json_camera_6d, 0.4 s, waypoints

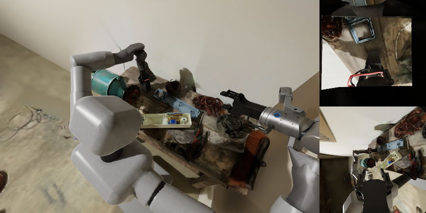R 253 -24 496, -46 -35 82, 38 75 54, 58. L -117 -196 1004, 3 51 86, -74 59 -33, 48. Camera 791, 0 -57 -82
{"right": {"position": [0.253, -0.024, 0.496], "rotation": [0.803, -0.557, 0.210, 0.383, 0.753, 0.535], "gripper": 0.058}, "left": {"position": [-0.117, -0.196, 1.004], "rotation": [0.675, 0.623, -0.394, -0.737, 0.591, -0.328], "gripper": 0.048}}

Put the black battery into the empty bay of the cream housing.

{"right": {"position": [0.253, -0.024, 0.496], "rotation": [0.803, -0.558, 0.210, 0.383, 0.753, 0.535], "gripper": 0.058}, "left": {"position": [-0.114, -0.213, 0.972], "rotation": [0.629, 0.653, -0.421, -0.772, 0.587, -0.244], "gripper": 0.003}}
